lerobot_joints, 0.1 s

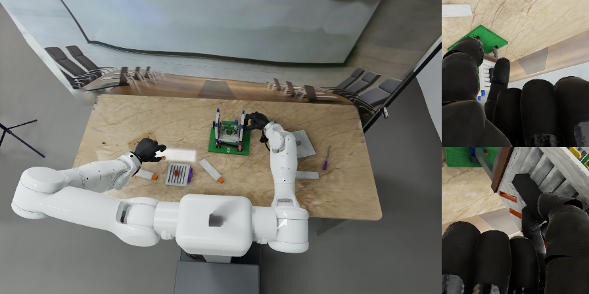R joints -71 -79 87 -86 -45 -10 41, 556 -107 186, 0 91 -41, -98 8 17, 10, tips 14 -135 183, 14 -155 183, -3 -130 114, 11 -124 105, 25 -126 96. L joints 99 31 -51 -129 10 5 43, 351 269 239, 8 -44 -90, 97 -18 17, 24, tips -14 140 200, -13 162 187, -25 138 99, -4 131 97, 12 130 94. Camera -166 -34 1308, 47 3 -88, 5 -100 -1
{"right_j1.pos": -71.1, "right_j2.pos": -79.4, "right_j3.pos": 87.1, "right_j4.pos": -86.0, "right_j5.pos": -45.5, "right_j6.pos": -9.5, "right_j7.pos": 41.4, "right_grip.pos": 10, "right_thumb_x.pos": 14.3, "right_thumb_y.pos": -134.8, "right_thumb_z.pos": 182.8, "right_index_x.pos": 14.2, "right_index_y.pos": -154.8, "right_index_z.pos": 183.0, "right_middle_x.pos": -3.4, "right_middle_y.pos": -130.3, "right_middle_z.pos": 114.1, "right_ring_x.pos": 11.1, "right_ring_y.pos": -123.9, "right_ring_z.pos": 105.2, "right_little_x.pos": 25.0, "right_little_y.pos": -126.5, "right_little_z.pos": 96.4, "left_j1.pos": 99.2, "left_j2.pos": 31.3, "left_j3.pos": -51.5, "left_j4.pos": -129.0, "left_j5.pos": 9.6, "left_j6.pos": 4.9, "left_j7.pos": 42.8, "left_grip.pos": 23, "left_thumb_x.pos": -14.2, "left_thumb_y.pos": 140.5, "left_thumb_z.pos": 199.8, "left_index_x.pos": -13.2, "left_index_y.pos": 161.7, "left_index_z.pos": 187.2, "left_middle_x.pos": -24.7, "left_middle_y.pos": 138.2, "left_middle_z.pos": 98.8, "left_ring_x.pos": -3.8, "left_ring_y.pos": 130.5, "left_ring_z.pos": 97.4, "left_little_x.pos": 11.7, "left_little_y.pos": 129.6, "left_little_z.pos": 93.7}

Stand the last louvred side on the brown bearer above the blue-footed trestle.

{"right_j1.pos": -71.4, "right_j2.pos": -79.3, "right_j3.pos": 87.0, "right_j4.pos": -86.0, "right_j5.pos": -45.5, "right_j6.pos": -9.8, "right_j7.pos": 41.0, "right_grip.pos": 0, "right_thumb_x.pos": 14.1, "right_thumb_y.pos": -134.5, "right_thumb_z.pos": 183.2, "right_index_x.pos": 14.0, "right_index_y.pos": -155.3, "right_index_z.pos": 183.3, "right_middle_x.pos": -3.4, "right_middle_y.pos": -130.3, "right_middle_z.pos": 114.1, "right_ring_x.pos": 11.1, "right_ring_y.pos": -123.9, "right_ring_z.pos": 105.2, "right_little_x.pos": 24.9, "right_little_y.pos": -126.5, "right_little_z.pos": 96.4, "left_j1.pos": 99.2, "left_j2.pos": 31.3, "left_j3.pos": -51.5, "left_j4.pos": -129.0, "left_j5.pos": 9.6, "left_j6.pos": 4.9, "left_j7.pos": 42.8, "left_grip.pos": 25, "left_thumb_x.pos": -14.0, "left_thumb_y.pos": 140.5, "left_thumb_z.pos": 199.8, "left_index_x.pos": -13.1, "left_index_y.pos": 161.5, "left_index_z.pos": 187.2, "left_middle_x.pos": -24.7, "left_middle_y.pos": 138.2, "left_middle_z.pos": 98.8, "left_ring_x.pos": -3.8, "left_ring_y.pos": 130.5, "left_ring_z.pos": 97.4, "left_little_x.pos": 11.7, "left_little_y.pos": 129.6, "left_little_z.pos": 93.7}
